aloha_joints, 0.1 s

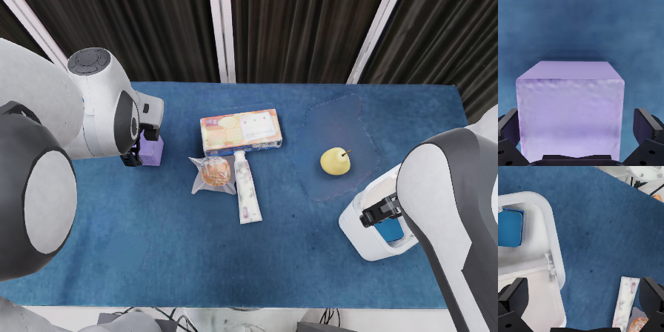R joints -6 -47 5 -161 16 108 98, 277 -206 282, -8 21 -97, -46 86 23, 85. L joints -11 13 17 -146 -7 158 55, 452 315 61, 0 2 -100, -100 -3 0, 85. Camera 110 11 853, 37 4 -93, 10 -100 0
[-0.187, 0.226, 0.303, -2.540, -0.117, 2.755, 0.963, 1.00, -0.102, -0.816, 0.089, -2.813, 0.287, 1.892, 1.709, 0.99]

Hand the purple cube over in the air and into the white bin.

[-0.160, 0.270, 0.275, -2.507, -0.186, 2.756, 1.025, 0.54, -0.053, -0.773, 0.094, -2.755, 0.433, 1.855, 1.804, 0.99]
